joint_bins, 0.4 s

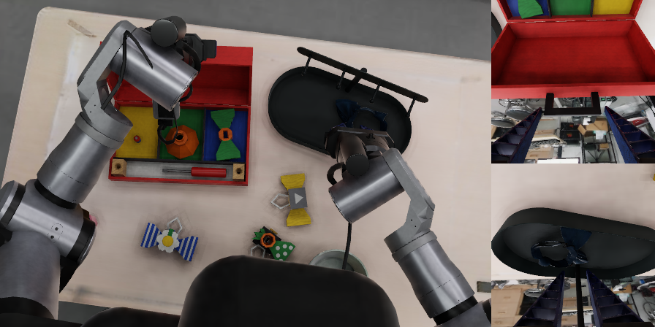R joints -24 -23 35 -83 -6 57 133, 447 -156 67, 46 1 -89, -3 100 0, 33. L joints -40 23 -17 -88 17 85 -124, 518 189 209, 41 4 -91, -10 100 0, 91. Camera 137 10 1222, 18 2 -98, 14 -99 0

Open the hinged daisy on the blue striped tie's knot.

128 128 128 128 128 128 128 85 160 136 124 74 126 141 124 227
